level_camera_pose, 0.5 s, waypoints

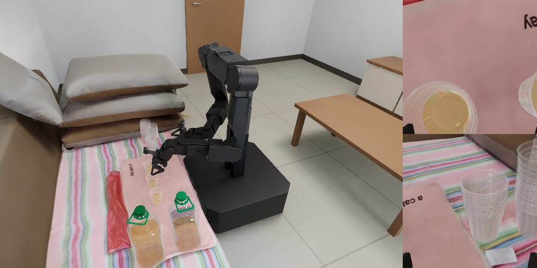R -179 882 1242, -97 24 9, 9 0 100, 80. L -255 906 1000, -57 82 -5, -10 -1 99, 79. Base. Camera 1018, 0 56 83, 100 0 0
R455720561403524509509500600080 L436727500443582495490499599079 B500500500

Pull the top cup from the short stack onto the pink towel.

R446722562404527508509502600072 L432720518444579524535497593080
